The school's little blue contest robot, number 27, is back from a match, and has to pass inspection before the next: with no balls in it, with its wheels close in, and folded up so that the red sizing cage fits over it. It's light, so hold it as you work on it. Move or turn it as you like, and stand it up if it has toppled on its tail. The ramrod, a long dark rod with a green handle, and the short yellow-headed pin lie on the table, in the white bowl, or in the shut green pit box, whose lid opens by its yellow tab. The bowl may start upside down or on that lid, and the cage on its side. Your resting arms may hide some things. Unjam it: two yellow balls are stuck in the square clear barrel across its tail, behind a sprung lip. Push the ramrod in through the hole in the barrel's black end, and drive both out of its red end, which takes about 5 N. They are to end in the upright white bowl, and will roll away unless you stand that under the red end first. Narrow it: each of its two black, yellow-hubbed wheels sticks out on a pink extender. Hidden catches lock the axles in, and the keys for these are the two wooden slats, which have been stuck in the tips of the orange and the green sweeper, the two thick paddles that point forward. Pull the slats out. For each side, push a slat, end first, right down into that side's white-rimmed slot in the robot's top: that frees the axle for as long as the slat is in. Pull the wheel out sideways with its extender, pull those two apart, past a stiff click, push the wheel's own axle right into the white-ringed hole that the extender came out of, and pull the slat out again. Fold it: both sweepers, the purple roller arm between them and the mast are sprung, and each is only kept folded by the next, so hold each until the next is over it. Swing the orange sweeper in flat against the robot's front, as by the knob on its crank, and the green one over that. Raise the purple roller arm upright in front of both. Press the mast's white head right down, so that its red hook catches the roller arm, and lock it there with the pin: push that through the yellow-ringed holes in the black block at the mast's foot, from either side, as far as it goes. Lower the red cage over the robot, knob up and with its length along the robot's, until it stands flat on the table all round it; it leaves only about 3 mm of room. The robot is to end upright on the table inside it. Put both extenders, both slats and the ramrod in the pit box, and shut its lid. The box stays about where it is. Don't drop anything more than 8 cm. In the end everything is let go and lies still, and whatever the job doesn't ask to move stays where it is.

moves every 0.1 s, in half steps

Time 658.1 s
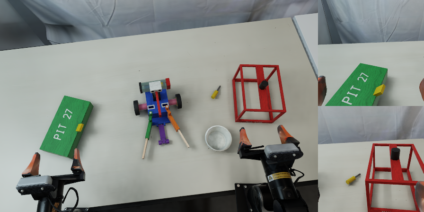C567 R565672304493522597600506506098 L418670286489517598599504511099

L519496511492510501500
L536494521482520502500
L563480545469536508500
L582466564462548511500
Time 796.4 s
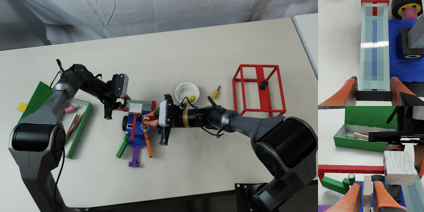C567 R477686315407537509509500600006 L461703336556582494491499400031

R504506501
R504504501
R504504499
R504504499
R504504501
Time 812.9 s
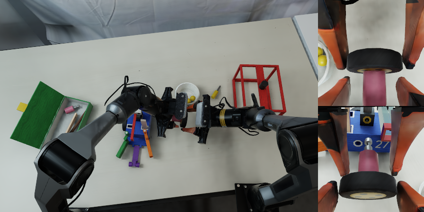C567 R511699320418555517515492599057 L505698320551586503486512402046

L500500500500500500460
L500500500500500500460
L500500500500500500470
L500500500500500500478
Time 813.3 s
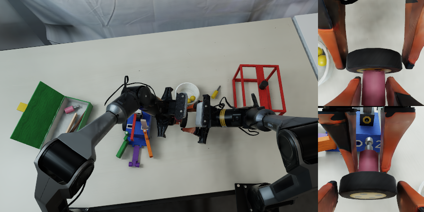C567 R511699320418555517515492599057 L505698320551586503486512402023

L500500500500500500478
L500500500500500500478
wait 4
R502504500500502498490 L496500503
R506506501 L489502507502498502490
R508508501501504496490 L487502506
R510510501499504496490 L485502508
R514512504499504494490 L480502513501498504490
R518514504499506494490 L476502515501496504490
R522516505499506492490 L472502516501496504490
R525518505499506492490 L467502518503496504490
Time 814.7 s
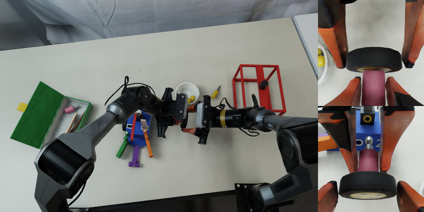C567 R511699320418555517516493599057 L505699320551586503485512402023

R528518504499506492490 L463502519503496504490
R528516504501504492490 L461502519501496504490
R518510502 L472498512
R510506503 L485494506
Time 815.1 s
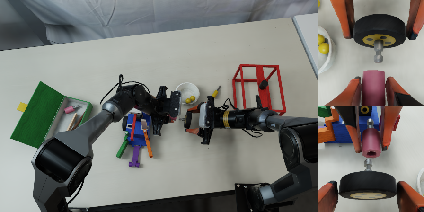C567 R514701320420557518517493598057 L501700322549587504488511401023

R506504503 L492494501
R504504503 L494492501
R504504503 L494492501
R504504503 L494492501
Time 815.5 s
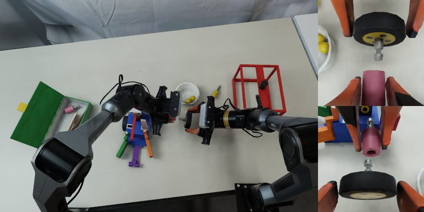C567 R515701320420557518517493598057 L500700322549587504488512401023

R504504503 L496492501
R504504503 L496494501
R504502503 L498496502
hold
